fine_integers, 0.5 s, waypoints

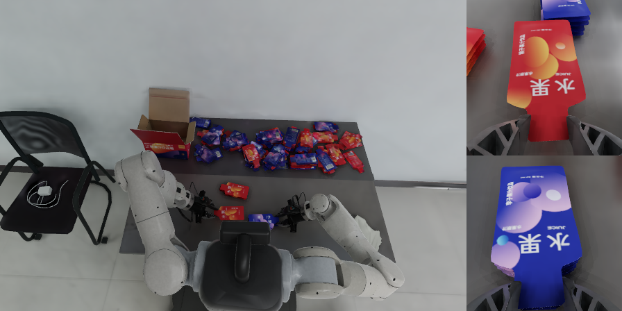R 300 -171 24, -1 68 -73, 100 1 0, 27. L 317 114 52, -2 -68 -73, -100 4 0, 27. Camera -161 28 1243, 56 1 -83, 3 -100 1
29983,-17111,2361,-17665,-17909,-7006,2743,31689,11427,5237,17436,-18151,6908,2709

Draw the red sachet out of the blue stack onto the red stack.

30045,-17035,2387,-17644,-17932,-6965,4868,36155,11542,5180,16440,-18847,6529,1602
